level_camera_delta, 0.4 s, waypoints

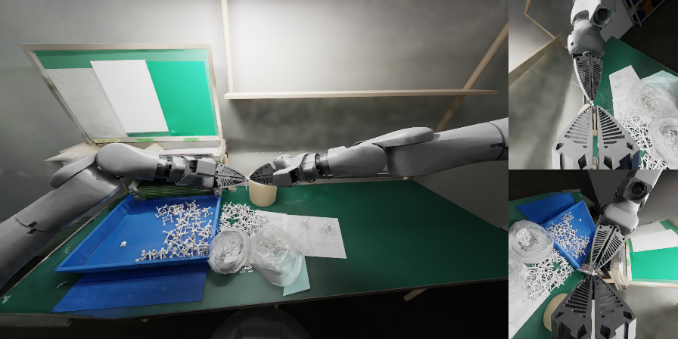R -5 309 436, -75 48 46, -29 -86 41, 0. L -51 315 430, 76 48 44, -5 71 -70, 6. Base. Camera 653, -1 53 85, 100 1 0

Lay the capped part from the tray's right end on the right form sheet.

R501495499500500501526 L501501499500500500497 B500500500
